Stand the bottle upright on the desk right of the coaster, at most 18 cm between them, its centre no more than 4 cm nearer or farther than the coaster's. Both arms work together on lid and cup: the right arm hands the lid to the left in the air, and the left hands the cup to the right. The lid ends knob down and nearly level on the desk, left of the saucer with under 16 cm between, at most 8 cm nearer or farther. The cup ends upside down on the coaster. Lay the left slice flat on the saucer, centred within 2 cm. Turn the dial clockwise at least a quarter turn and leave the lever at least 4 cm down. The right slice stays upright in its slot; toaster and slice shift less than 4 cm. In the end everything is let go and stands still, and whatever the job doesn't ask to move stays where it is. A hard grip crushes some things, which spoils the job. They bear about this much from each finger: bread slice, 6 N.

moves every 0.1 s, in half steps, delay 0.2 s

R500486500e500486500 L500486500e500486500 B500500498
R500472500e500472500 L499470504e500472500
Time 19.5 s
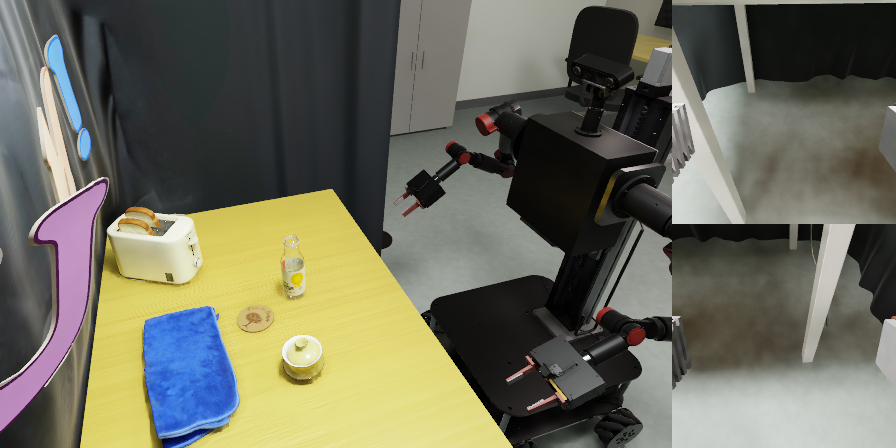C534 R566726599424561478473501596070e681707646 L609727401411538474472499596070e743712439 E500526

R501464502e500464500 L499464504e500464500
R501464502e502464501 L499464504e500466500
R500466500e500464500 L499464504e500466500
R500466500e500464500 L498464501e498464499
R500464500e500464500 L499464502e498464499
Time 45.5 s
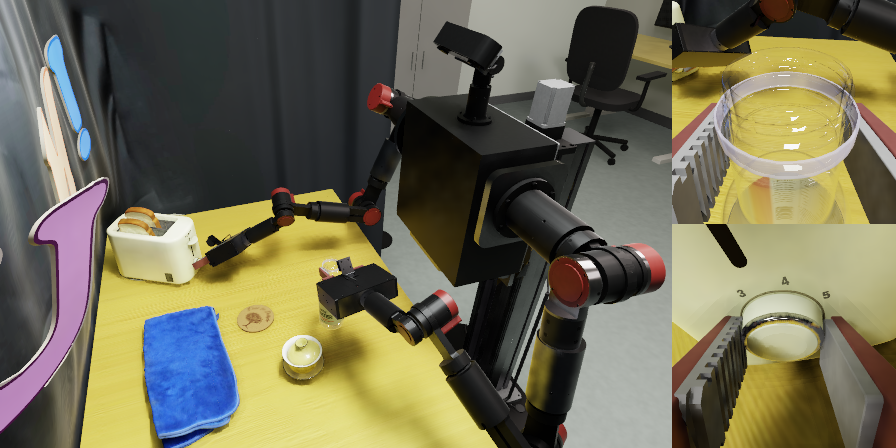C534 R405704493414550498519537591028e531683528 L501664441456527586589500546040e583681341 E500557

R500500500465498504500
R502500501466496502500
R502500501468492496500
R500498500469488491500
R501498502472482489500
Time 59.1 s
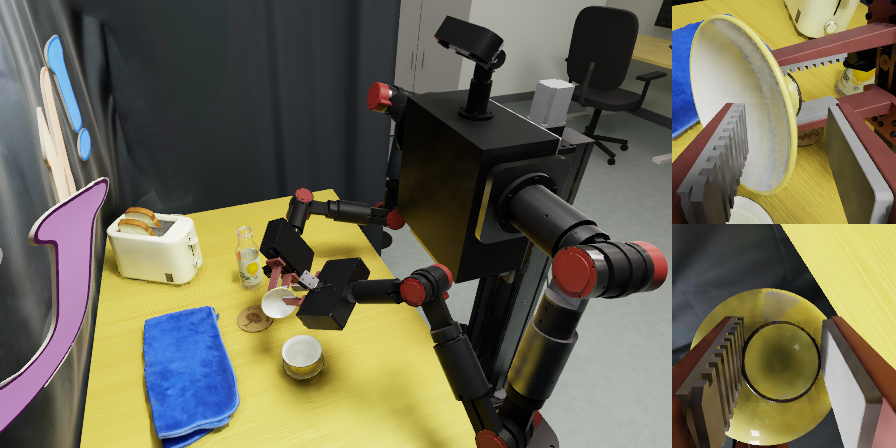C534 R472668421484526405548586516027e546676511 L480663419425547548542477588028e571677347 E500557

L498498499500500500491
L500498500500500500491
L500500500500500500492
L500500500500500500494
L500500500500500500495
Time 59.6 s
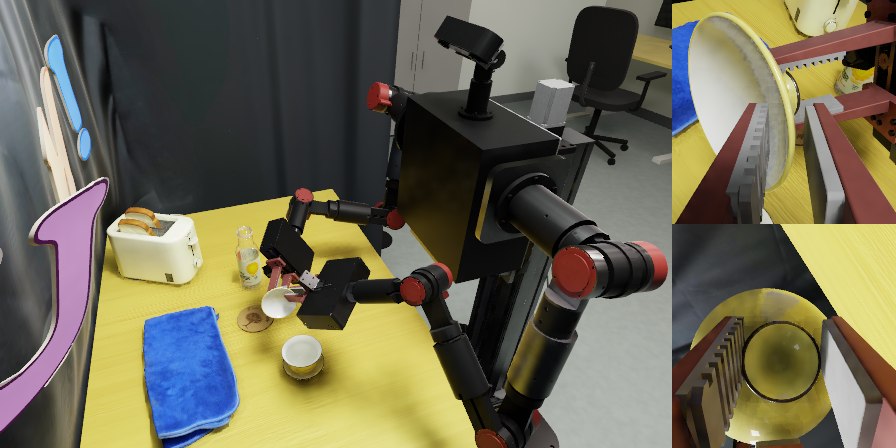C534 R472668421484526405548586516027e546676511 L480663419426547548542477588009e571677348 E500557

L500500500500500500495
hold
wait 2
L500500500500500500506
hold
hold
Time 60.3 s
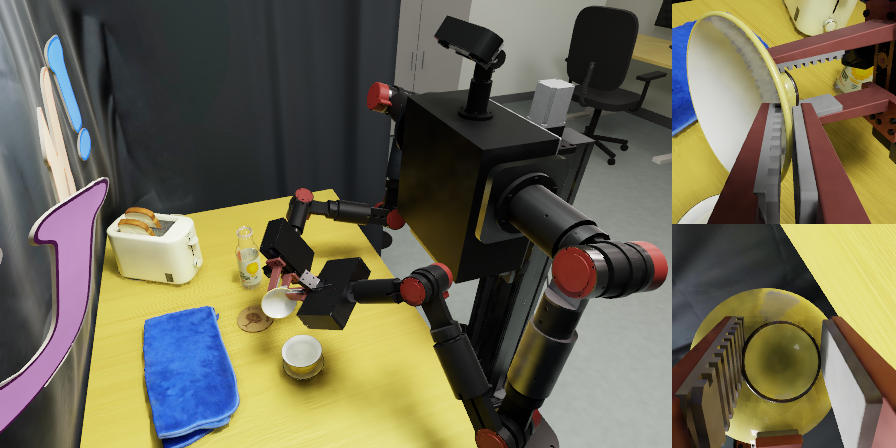C534 R472668421484526405548586516027e546676511 L480663419426547548542477588004e571678348 E500557

hold
R500500500500500500540
R500500500500500500540
R500500500500500500534
R500500500500500500521
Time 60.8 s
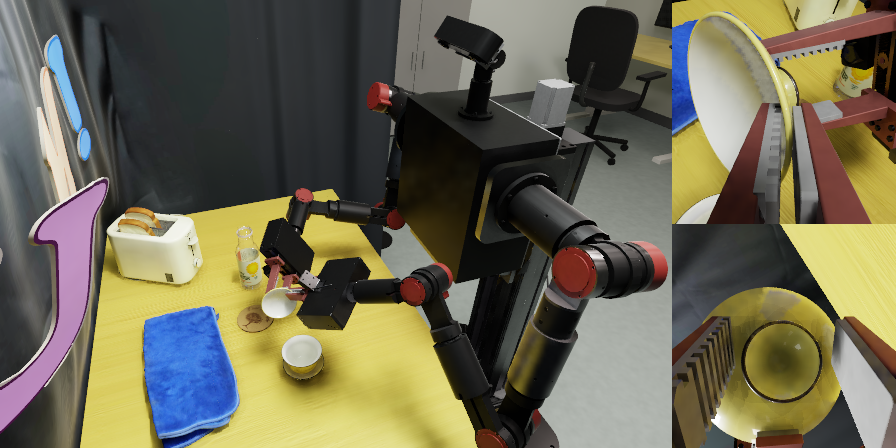C534 R472668421484526405548586515049e546676511 L480663419426547548542477588004e571678348 E500557

R500500500500500500509
hold
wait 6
R504494522
R509488545
R526496566492488498500 L508500473498502501500e523508501
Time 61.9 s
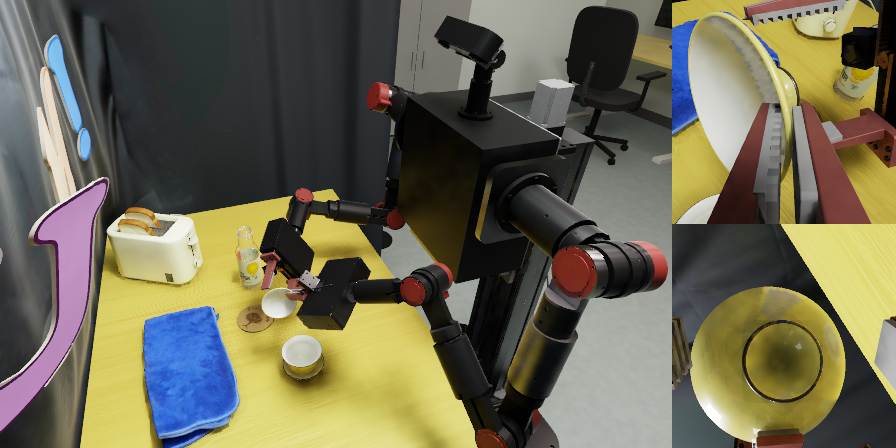C534 R472666422484525405547587515070e546677513 L480663419426547548542477588004e572678347 E500557

R540504581489478496500 L518504447495504503500e537508480
R533508569490482497500 L527520446477516508500
R527506548490484497500 L533532447460530515500
R513504525496492499500 L532534451457534518500
R502502507 L531536455455534518500e530468423
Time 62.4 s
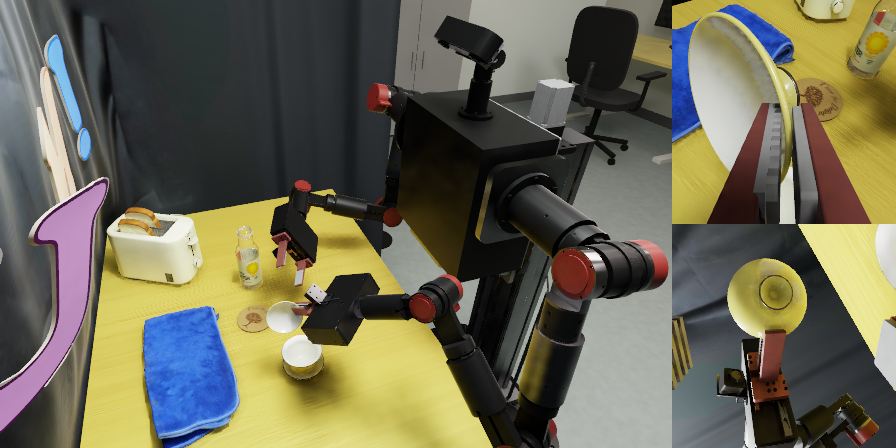C534 R479667438496518402548587514070e546680520 L485666409428550548551490586004e578676339 E500557

L532536456452534519500e529470438
L532536456455532518500
L531536455455534518500
L531538455455534518500
L531536453454532519500e534466458
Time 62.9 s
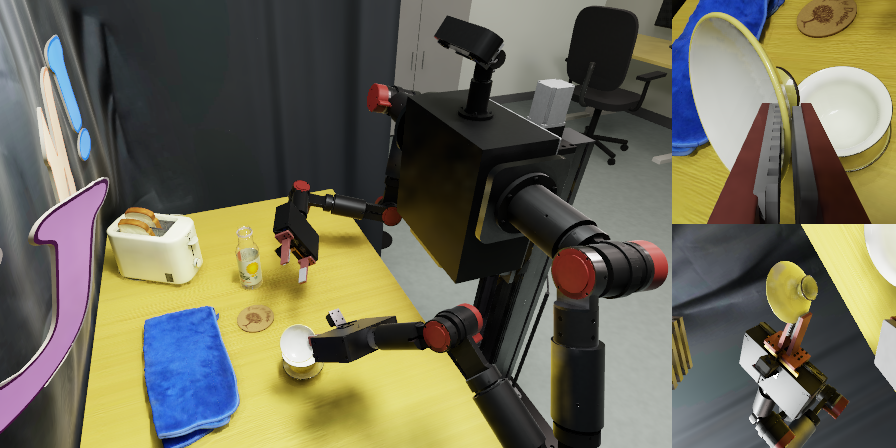C534 R480667440499517402548587515070e546681523 L493675397434559547573535558004e585666317 E500557

L532536456454534519500e537474469
L532536457455534518500
L530536457455532518500
L530538457455532518500
L530538457455532516500e541480483
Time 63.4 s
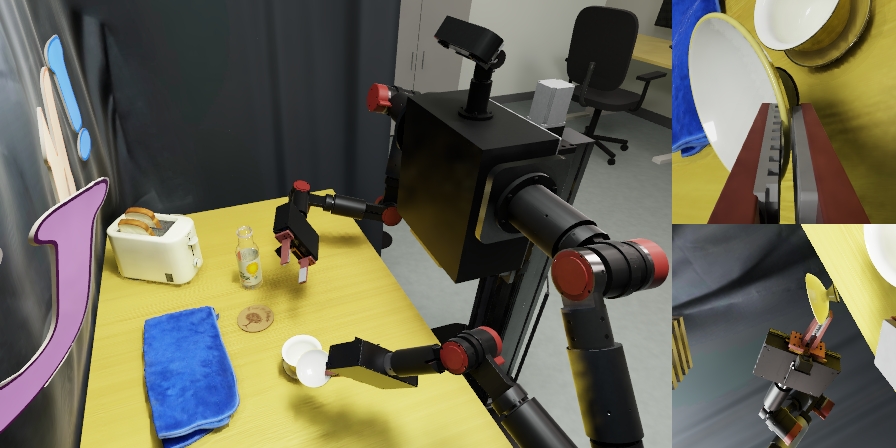C534 R480667440499517402547587515070e546681523 L501685385438567541576565510004e594656304 E500557

L526554462462528514500e549498498
L524570470469522512500
L515568486484512505500
L505560497
L502542501e523524520
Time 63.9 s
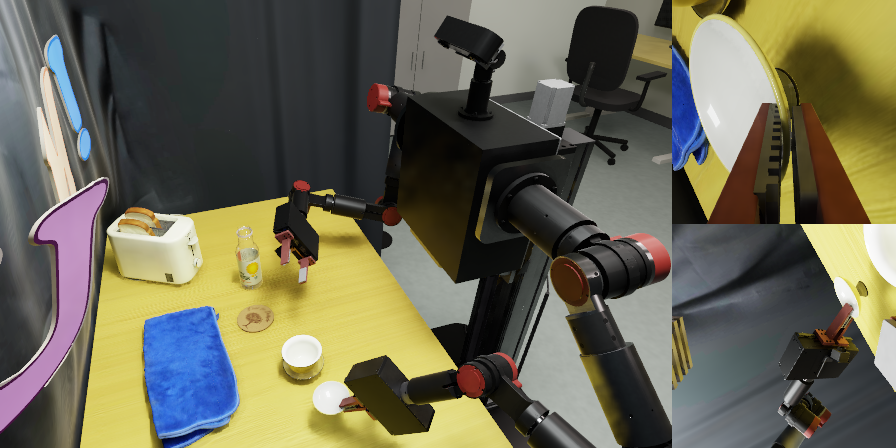C534 R480667440499517402547587515070e546681523 L508701376438572532563570467004e604652301 E500557

L502528501e521522521
L502514501502498501516
L500504500500500500516
L499500502500500500509
hold
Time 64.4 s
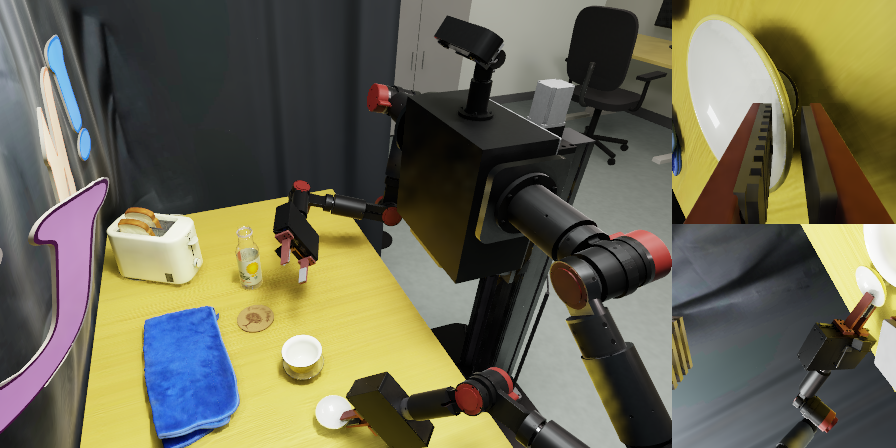C534 R480667440499517402547587515070e546681523 L509708376438571532563570467019e609655304 E500557

hold
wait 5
L513478491
L527456485
L520438508496500493528
L508424534492500485528
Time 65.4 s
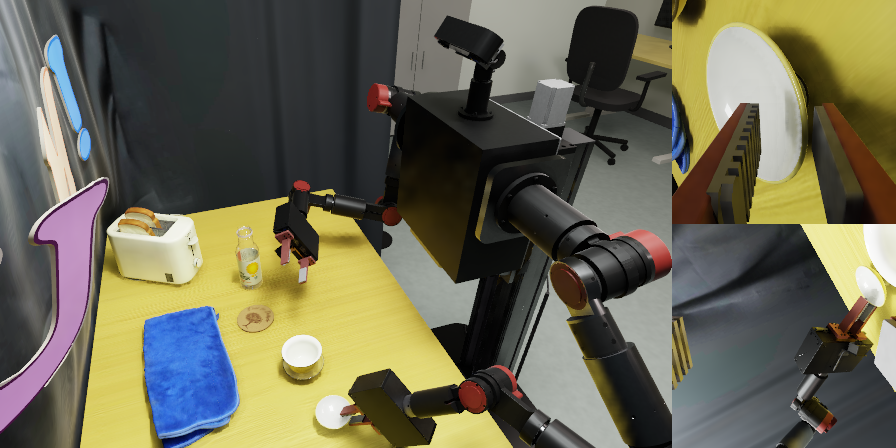C534 R480667440499517402547587515070e546681523 L511703375437571533563571467019e603656305 E500557

L475428568487502479518
L453444592485502474506
L438460598483502474500e279538654
L438476600484502470500e318506664
L453488580489500476500
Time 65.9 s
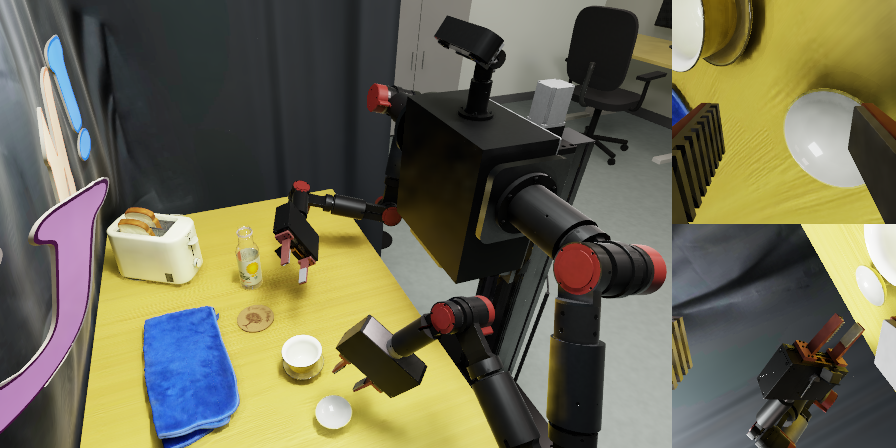C534 R480667440499517402547587515070e546681523 L505689392455587522577550460047e571662321 E500557

L463494553491500483500
L481498528495500490500e472500556
L495496509e502512528
hold
hold
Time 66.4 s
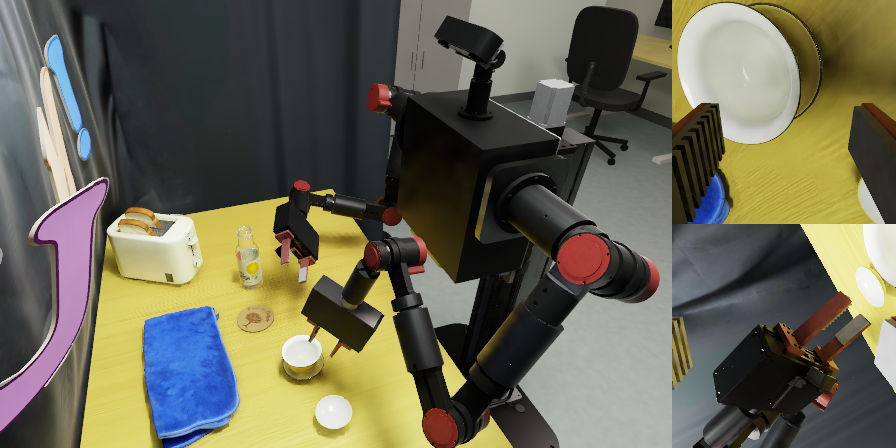C534 R480667441498517402548587515070e546681523 L497688405469594517583535457047e547662344 E500557

hold
L496520501500500500495
L493540504500500500495
L490548505500500500491e537538524
L488550507500500500491e542544534
L491546508502500501491
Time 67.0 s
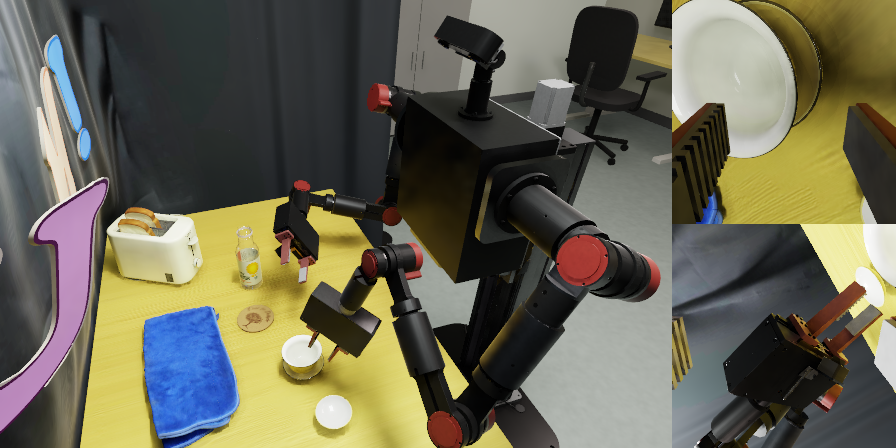C534 R480667441498517402548587515070e546681523 L495695405469594516583535456039e551665346 E500557

L489536507500500500491
L490534505500500500493e526524533
L490532505e531528541
L496518505501498498491
L499504502501500498495
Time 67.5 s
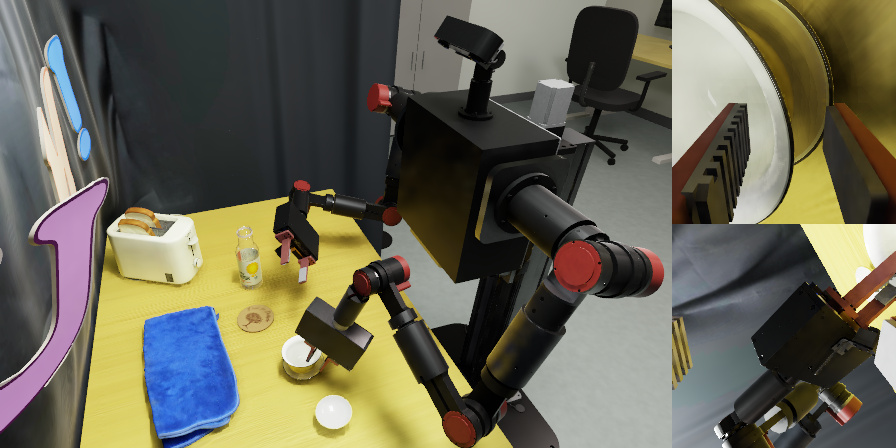C534 R480667441498517402548587515070e546681523 L493705407468593516583535456027e557672351 E500557

L500500500500500500491
L500498500500500500491
L499498502500500500492
L500500500500500500494
L500500500500500500495
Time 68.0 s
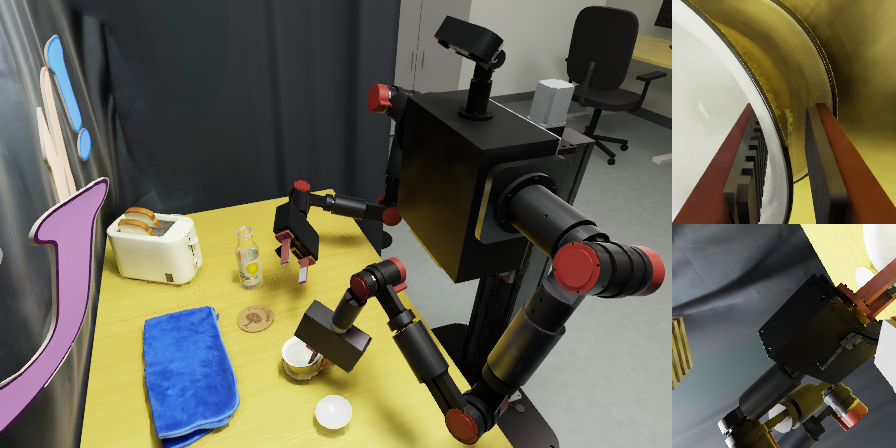C534 R480667441498517402548587515070e546681523 L492706407469594517583535457012e559673354 E500557

L500498500500500500495
L500500500500500500495
L500500500500500500495
L500500500500500500495
L500500500500500500506
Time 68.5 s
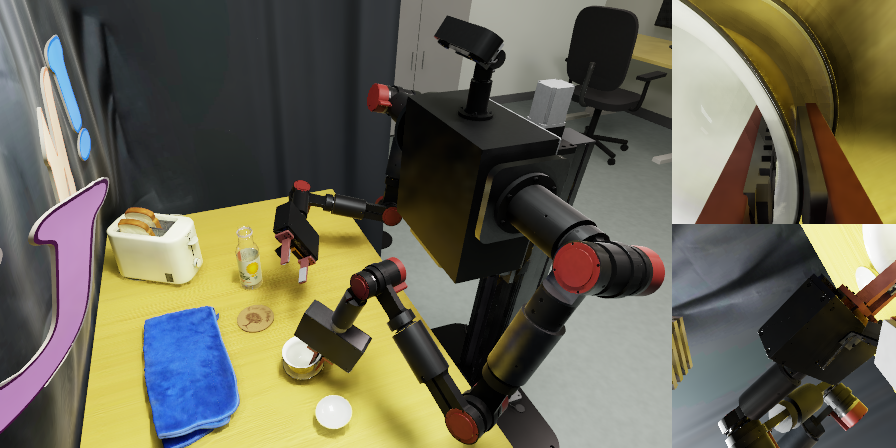C534 R480667441498517402548587515070e546681523 L492706407469594517583535457007e559673354 E500557

hold
hold
hold
L500470500
L500442500
L499438502521486494500e492500533
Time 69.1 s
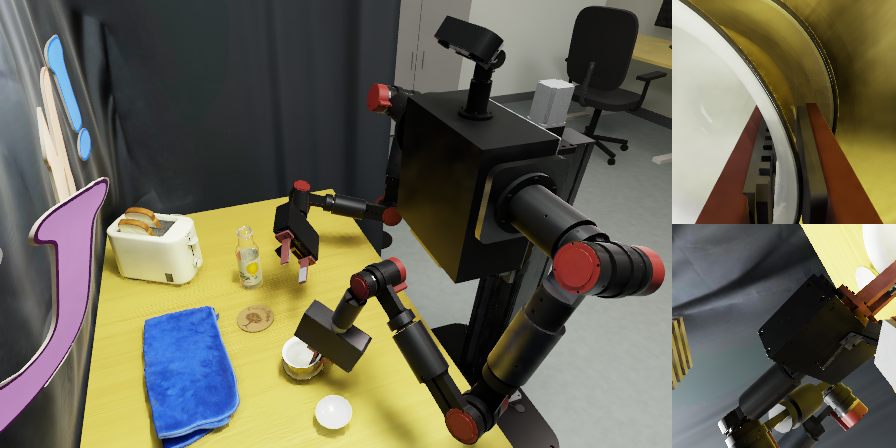C534 R480667441498517402548587515070e546680523 L493704407469594516583534456007e559673355 E500557

L498442506542472486500e510510536
R505506483 L500460506548470481500
R510512467 L499470504548470481500
R515518452 L501474504548468481500
R517524443 L500476506549468483500
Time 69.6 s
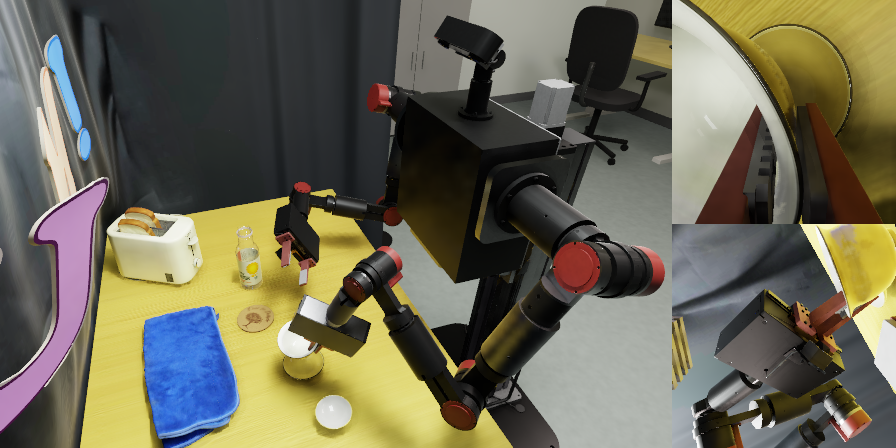C534 R481669437498518402547587515070e548680521 L492691408474588540594533488007e560674362 E500557

R515522450 L500476506549470483500
R514516462 L501478504549470482500
R506506481 L498476506549468482500
R501500496 L499476504548468481500
L499476504548470481500
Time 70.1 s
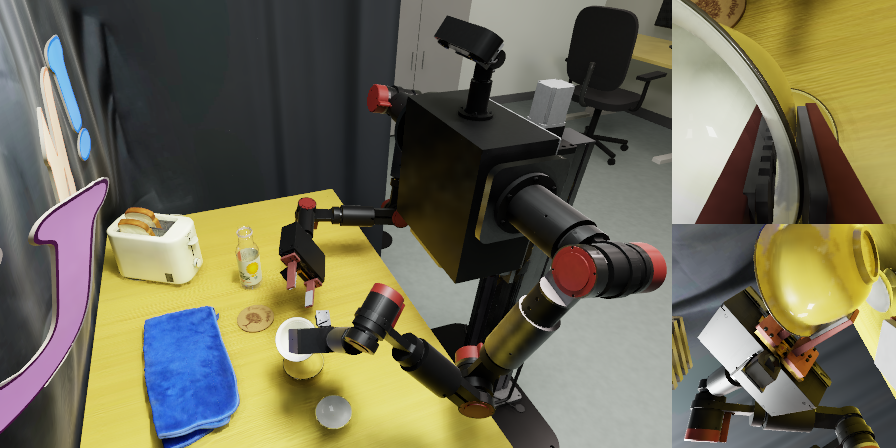C534 R485674426499518402548587515070e552678517 L492685409470566569595512529007e568678370 E500557

L497474503549470482500
L499474504549468483500
L499478502548468481500
L498480501545470482500e542502546
L497478503542472486500e542498546
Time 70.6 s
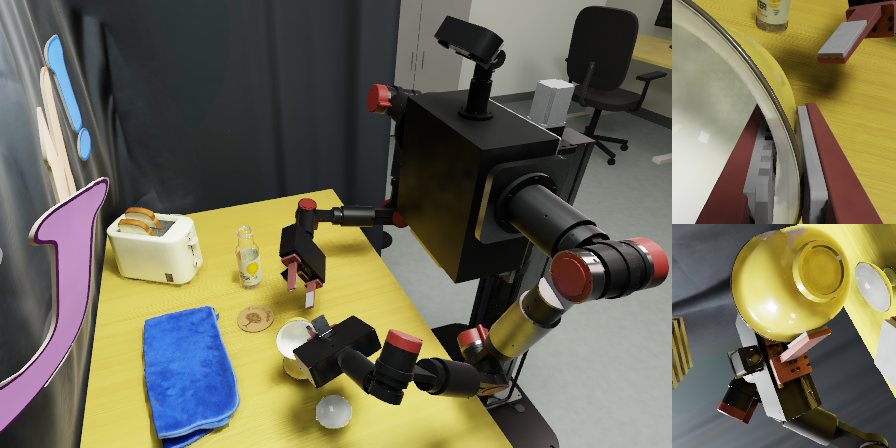C534 R485674426499518402548587515070e552678517 L491678410456537582581477554007e578680382 E500557

L501484502535478488500
L499486502528484490500
L500494500514492494500
hold
hold
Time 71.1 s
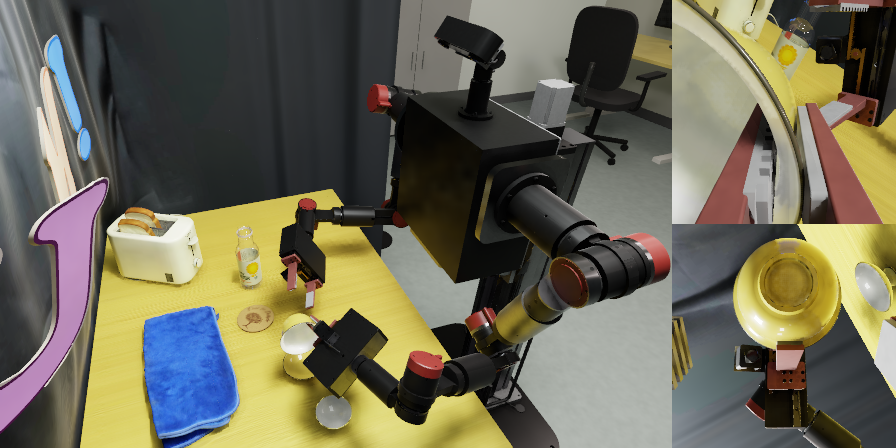C534 R485674426499518402548587515070e552678517 L491674411445519581567454557007e586679392 E500557

hold
R500506479
R498512458502498499500
R500512446
R499512441502496501500
R500510452
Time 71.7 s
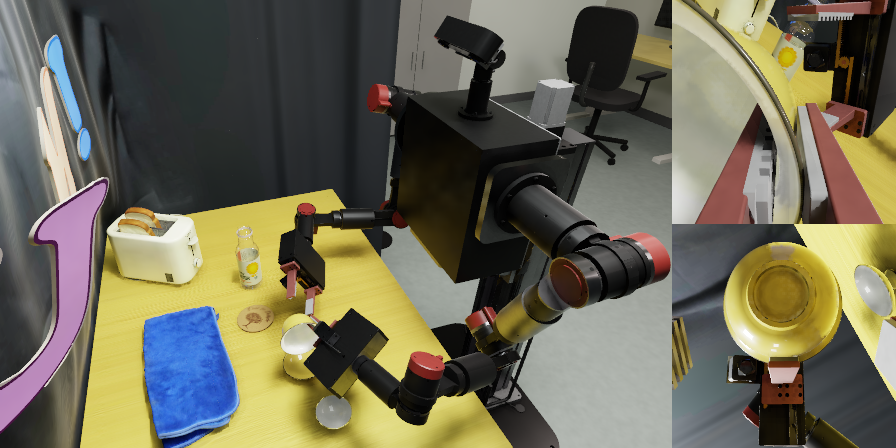C534 R485676419499519402548586516070e551677514 L491674411444519581567453557007e586679392 E500557

R498504464
R501504469
R500504471
R501502484500500500494
R501500496499500502494
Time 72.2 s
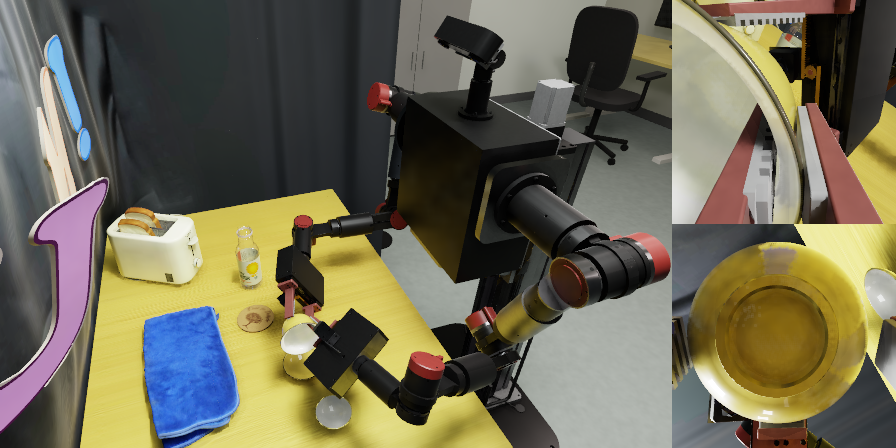C534 R485678408501519402548586517070e548675509 L491674410444519580566452558007e586679392 E500557

R501500498500500500494
R500500500500500500504
hold
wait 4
L499498502500500500517
L500498500500500500517
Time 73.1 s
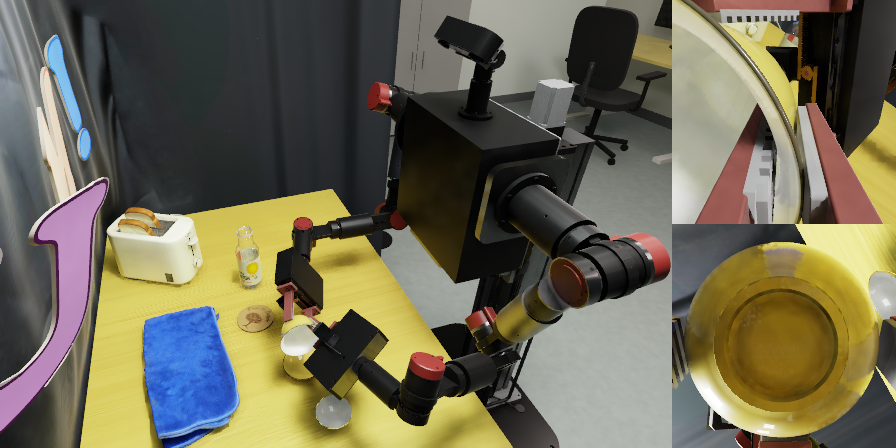C534 R484678408500519402547586517069e548675509 L491674410444519580566453558007e586679392 E500557

L500500500500500500509
hold
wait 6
L515494477
L530490455
L531484432488500511540
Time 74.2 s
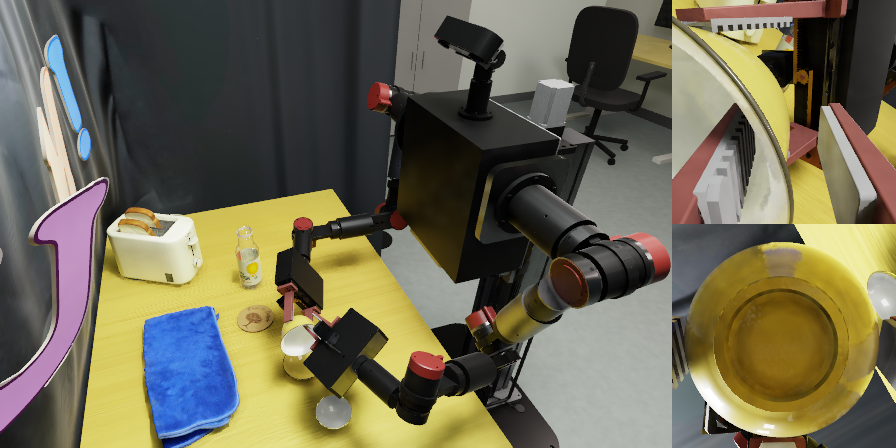C534 R484678408501519402547586517069e548675509 L491673410444518581567453557024e586679391 E500557

L528476414479498521540
R490504512511500505500 L504476426467498532536
R482508524524498509500 L482478442457500539524
R470514537537496515500 L475478446457498539511
R463518545546496520500 L475478446457498539500
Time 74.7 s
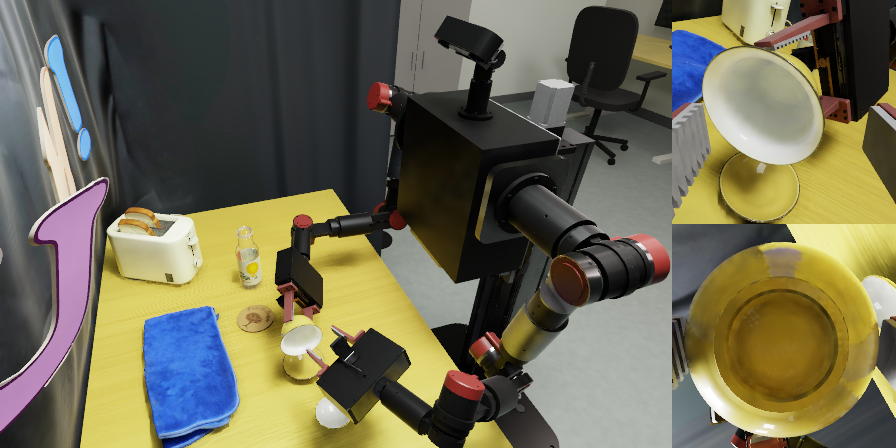C534 R484679409500525403545586523069e546675509 L496668392439523576573478565063e588682378 E500557

R458518550549496523500 L476478449459498538500e501502450
R458518554554496523500 L475480451462500536500e504502453
R456518556554496523500 L483486461468500528500
R454518555553496525500 L486486471477498520500
R454516555554496523500 L492492485489500509500
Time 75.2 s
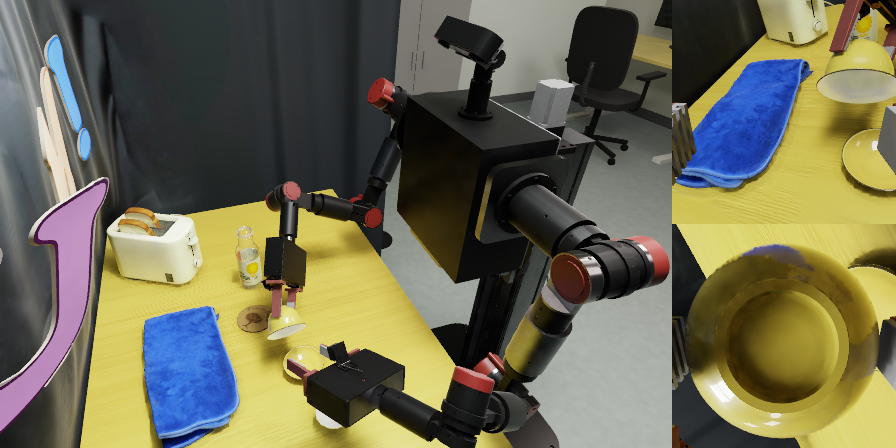C534 R473684423495568427526571565069e525672510 L489663378429527566571533562069e586683367 E500557

R454514555554496523500
R456516556554496523500
R456516556552494522500
R457514554552496522500
R459514552550496521500
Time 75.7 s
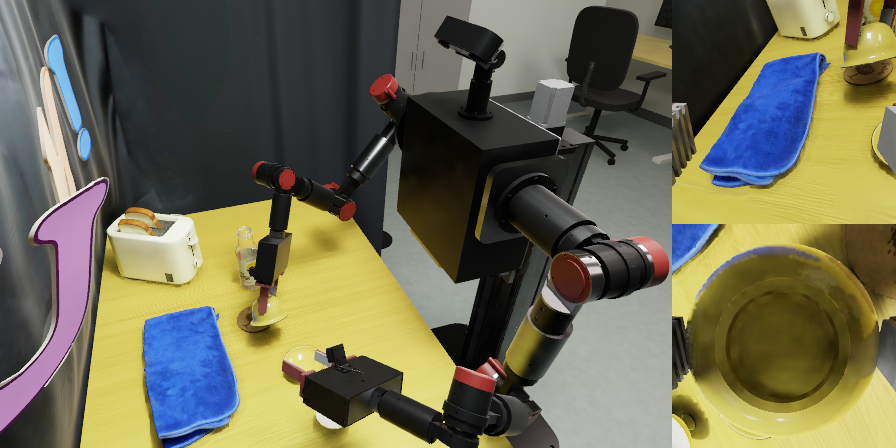C534 R461690439480593469511534594069e508664508 L488661375428527564569540561069e586683364 E500557

R463532545542496519500
R467550538537498515500
R483554520520498508500
R497550503e524520503
R500536500e525518501 Le498500512
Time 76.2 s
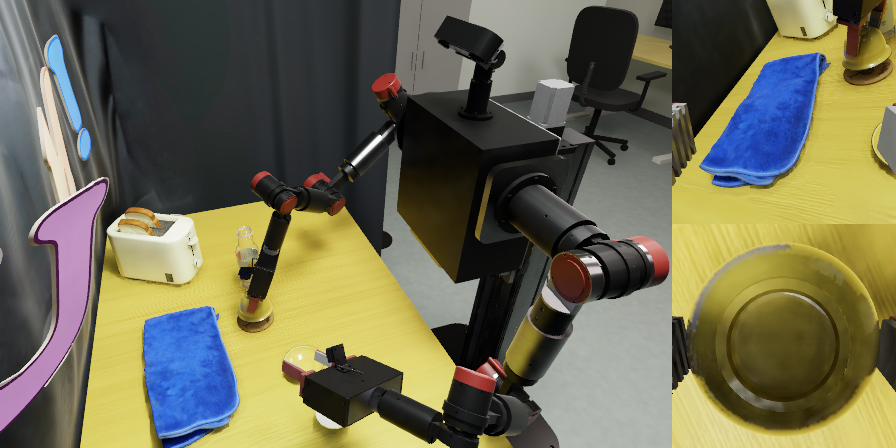C534 R453699450466594502506500600069e503660506 L488661375428527564569540561069e586683364 E500557

R499526502 Le497500511
R500514500500500500514
hold
hold
hold
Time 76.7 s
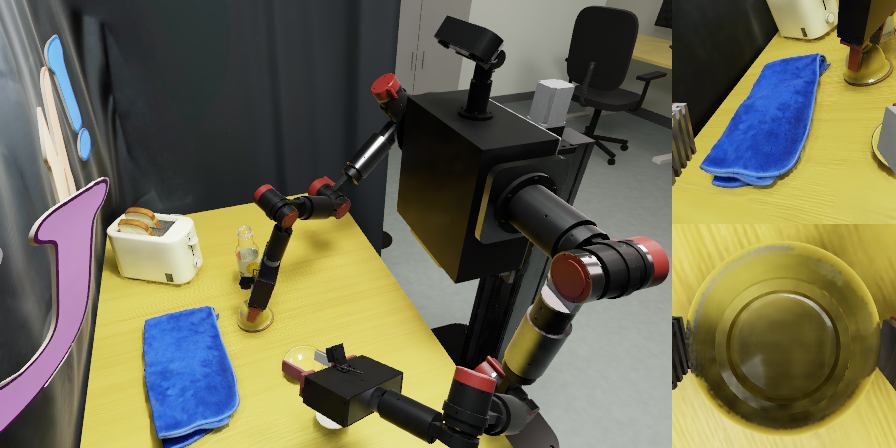C534 R452706450465594502505499600070e506662506 L488661375428527564569540561069e585682365 E500557

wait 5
R500482500
R500464500
R498434499
R498412499
R481392507507502512494
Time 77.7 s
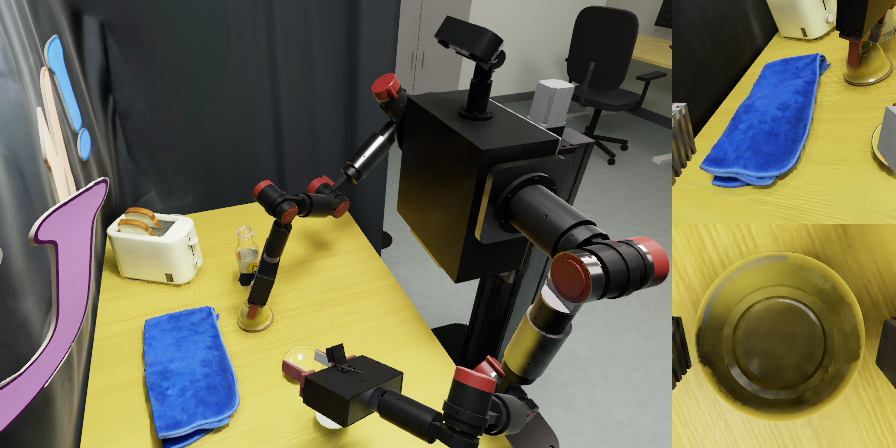C534 R452701450466594503505499600070e505660505 L488661375428527564569540561069e585682365 E500557

R465382512512502522494
R449384518515500527488e478450470
R438392525517502532488e485456474
R421416539519504533492
R403440550520502531500
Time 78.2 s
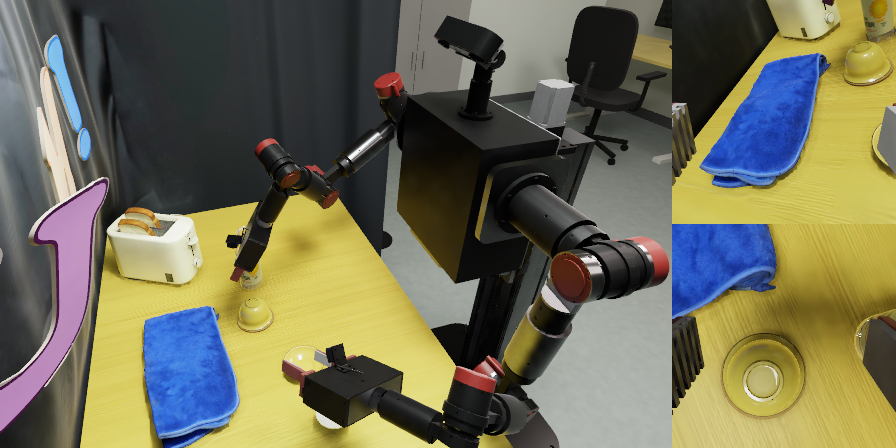C534 R443672453450586511507491599059e497649500 L488661375428527564569540561069e585682365 E500557

R394462560518502531500
R391478563517502528500e489518530
R391490563515502526500e498524529
R390494565513502525500
R395496564513502525500
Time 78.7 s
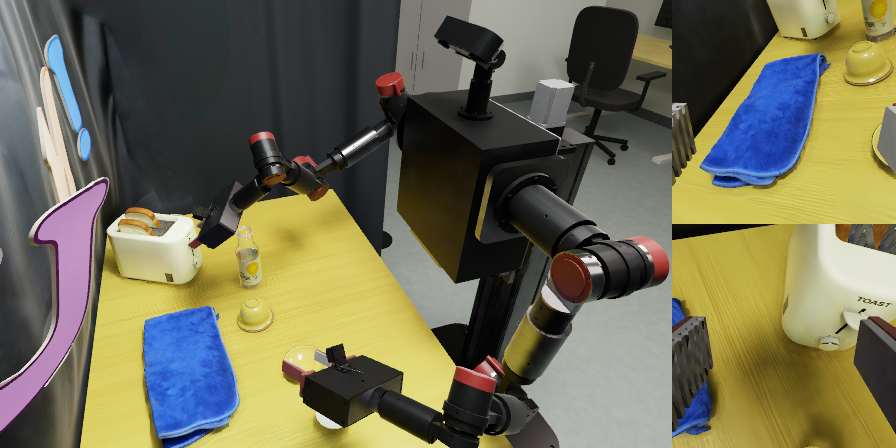C534 R417659467429565525513477596054e491646504 L488661375428527564569540561069e585682365 E500557

R397498563516502524500
R421498547511500518500e501512519
R444498533507500512500e508512507
R474502517505502506500
R495500503
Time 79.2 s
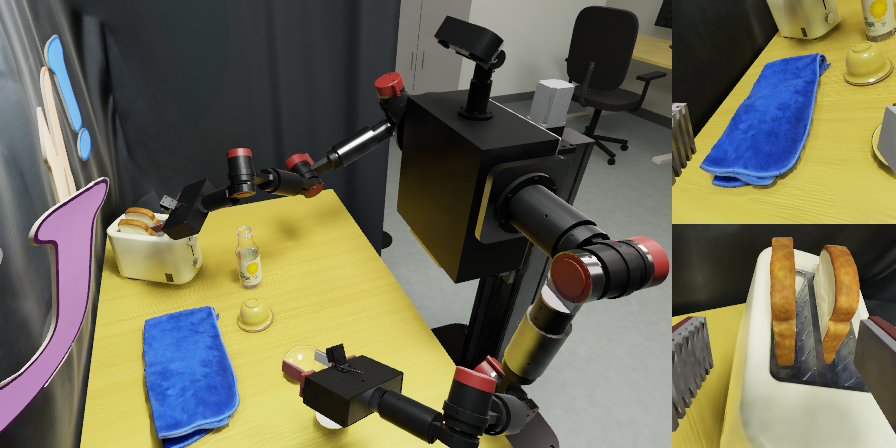C534 R391658483418546533520469593053e488650513 L488661375428527564569540561069e585682365 E500557

hold
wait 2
R484508506500498500494
R466518509502498501494
R456524514502500501488
R451526516502500499488
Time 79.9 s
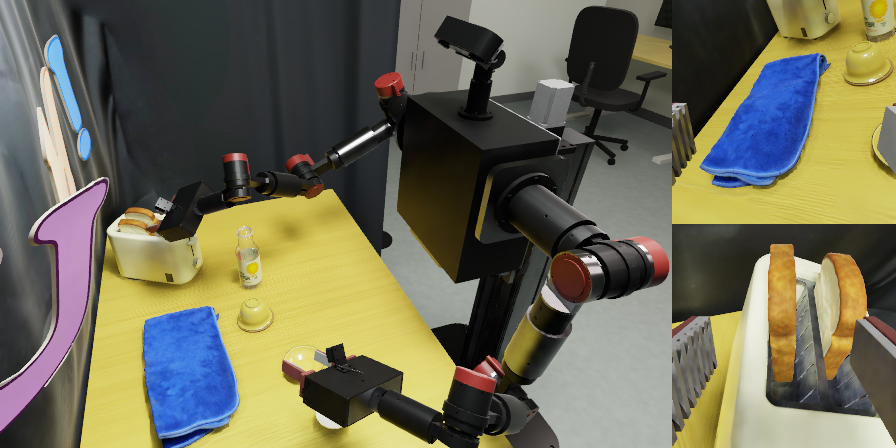C534 R386661485417544534520467592049e487650513 L488661375428527564569540561069e585682365 E500557

R459522517502500499493e501492490
R467514513e505496489
R484510505
hold
hold
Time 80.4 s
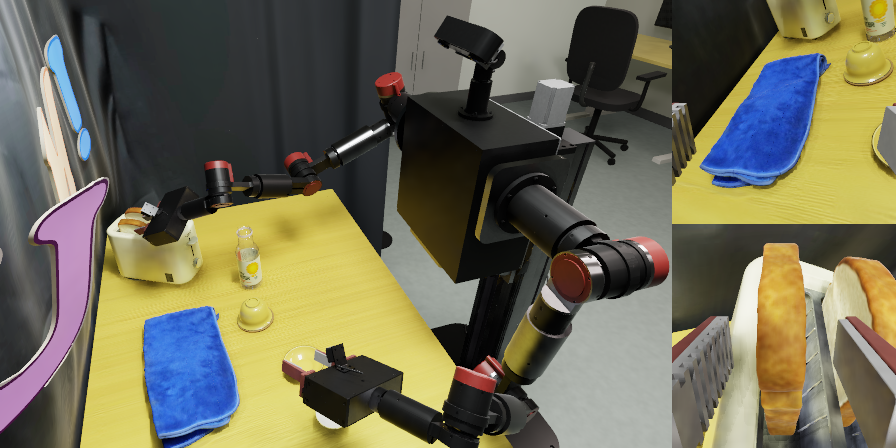C534 R376667489417544534520466592038e486648513 L488661375428527564569540561069e585682365 E500557

hold
R491502502500500500495
R484508504500500500495
R481510507500500500495
R481508507500500500495
R491504503500500500495
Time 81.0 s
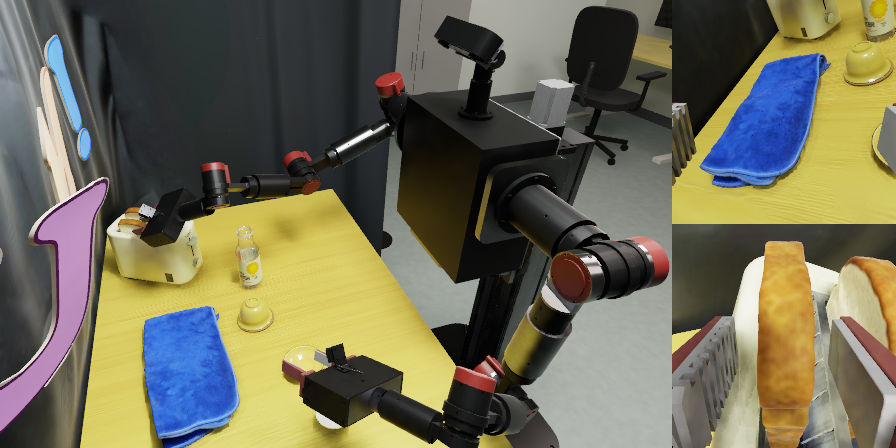C534 R374668489417544534520466592032e486646512 L488661375428527564569540561069e585682365 E500557

R498500499500500500495e506502494
R500500500500500500495e506504494
R500500500500500500495
R500500500500500500495
R500498500500500500495
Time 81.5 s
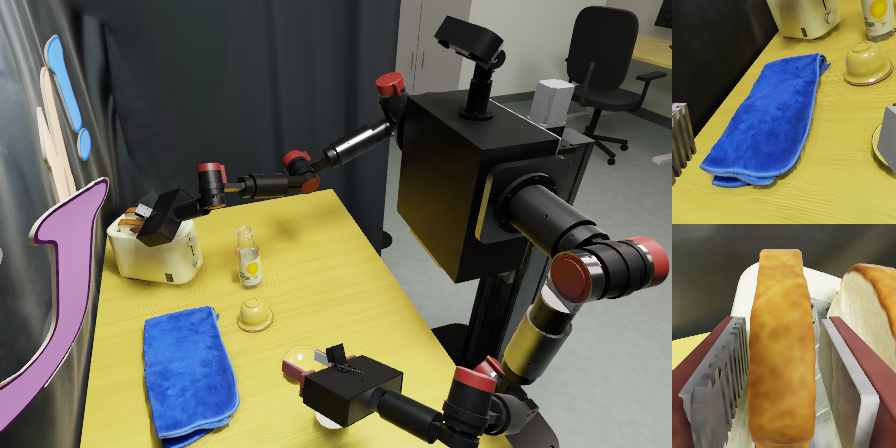C534 R372668490417544535520466592025e485646512 L488661375428527564569540561069e585682365 E500557

R500500500500500500495
R500500500500500500495
R500500500500500500495
R500498500500500500495
R500498500500500500495
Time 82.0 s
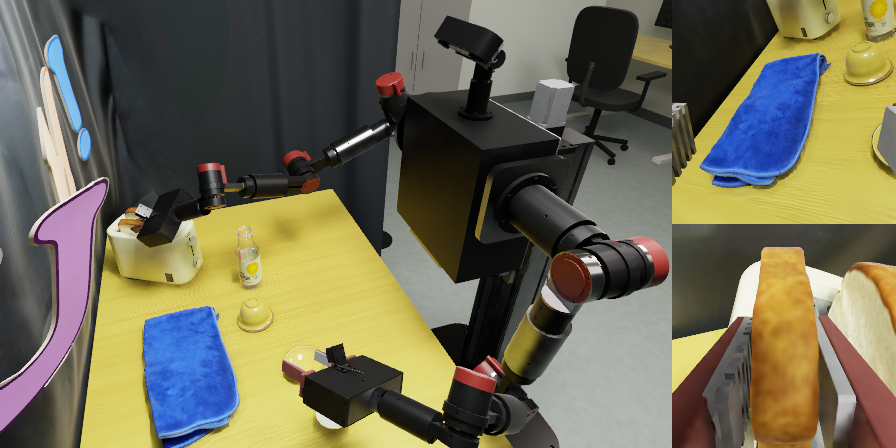C534 R372668490417544534520466592018e485646512 L488661375428527564569540561069e585682365 E500557

hold
hold
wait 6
R500482494
R498464487
R496446480
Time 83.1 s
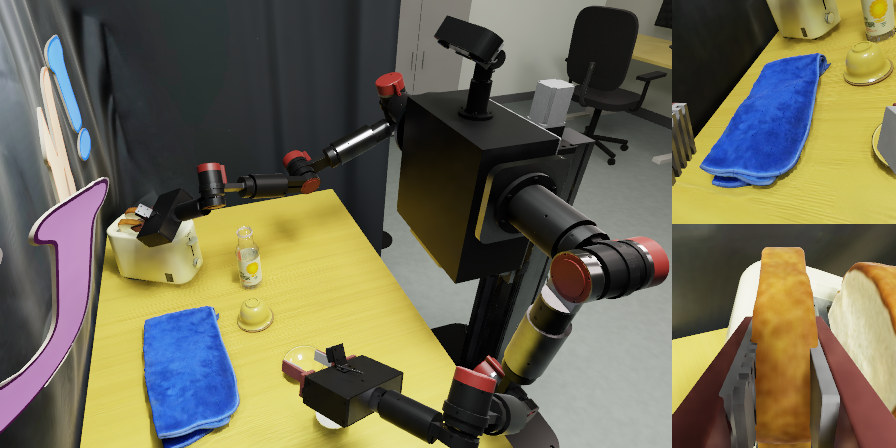C534 R372667489417544534520466592013e485644510 L488661375428527564569540561069e585682365 E500557

R494436477
R495444482
R496456484
R499478489
R501496496
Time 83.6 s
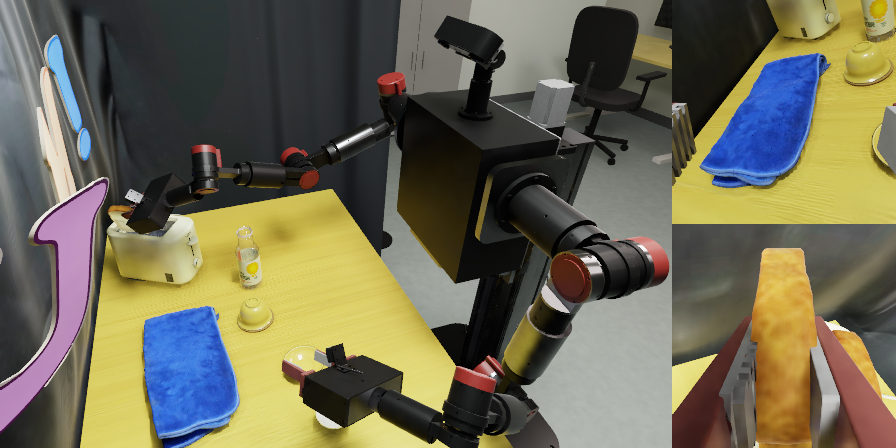C534 R371654485417544535520466592013e485638504 L488661375428527564569540561069e585682365 E500557

Re496502507
Re495504509
Re495504509
R516498490505488504500
R531494480513478506500
R554498468520466510500
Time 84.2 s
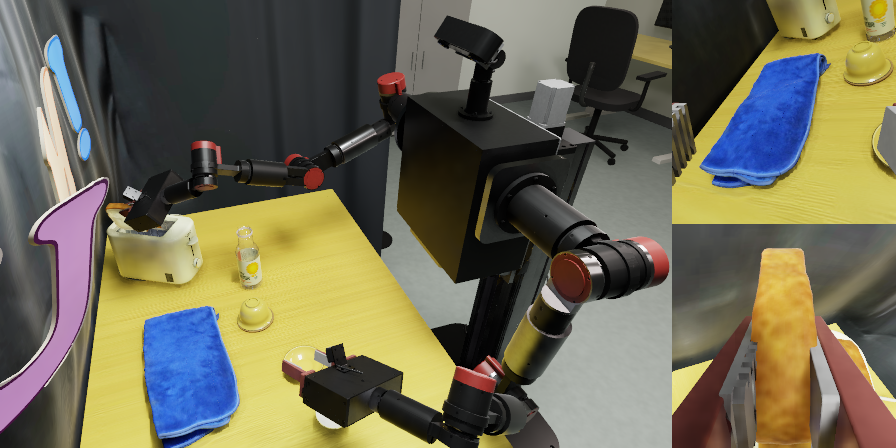C534 R372650483415542532517465592013e492641501 L488661375428527564569540561069e585682365 E500557

R569496460525456514500
R578494457526454516500
R582500452527452514500
R589510448527452514500
R594514445528452517500
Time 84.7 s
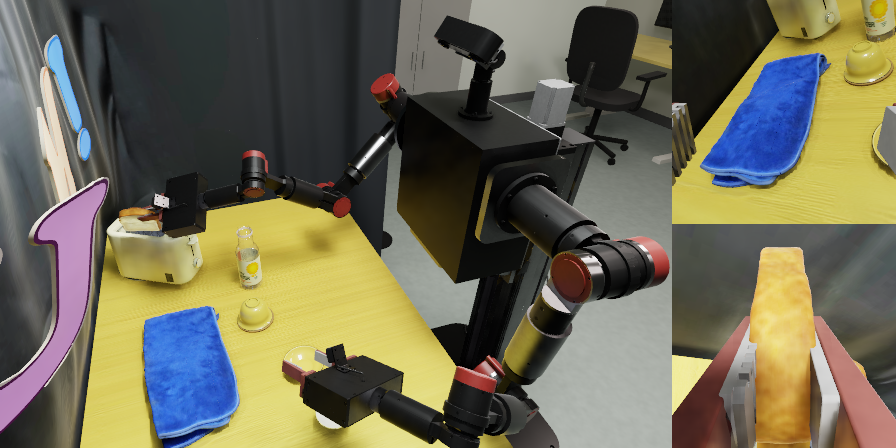C534 R388649473404528506490446583013e508663507 L488661375428527564568540561069e585682365 E500557

R601524443526454518500
R606532440524456518500
R610538440524458516500
R608536441522460517500
R609536437522458517500
